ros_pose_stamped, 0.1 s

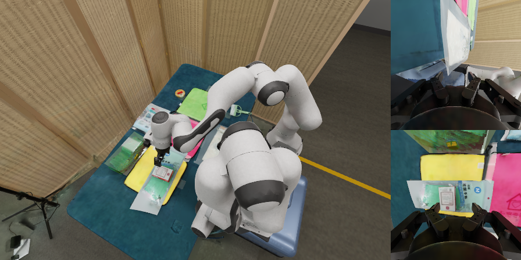R 508 280 125, 1 16 -99, 15 -98 -15, 85. L 157 191 67, -1 -91 -41, 4 -41 91, 68. Camera 149 535 1051, 28 -46 -84, -85 -52 0
right_pose: {position: {x: 0.5085, y: 0.2801, z: 0.1247}, orientation: {x: -0.994, y: -0.074, z: -0.011, w: 0.079}}
right_gripper: {position: 0.0849}
left_pose: {position: {x: 0.1569, y: 0.1912, z: 0.0672}, orientation: {x: 0.841, y: 0.013, z: -0.017, w: 0.541}}
left_gripper: {position: 0.0684}

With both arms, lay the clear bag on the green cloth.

right_pose: {position: {x: 0.4612, y: 0.1869, z: 0.1165}, orientation: {x: -0.988, y: -0.078, z: 0.009, w: 0.132}}
right_gripper: {position: 0.0847}
left_pose: {position: {x: 0.1569, y: 0.1913, z: 0.0672}, orientation: {x: 0.841, y: 0.013, z: -0.017, w: 0.541}}
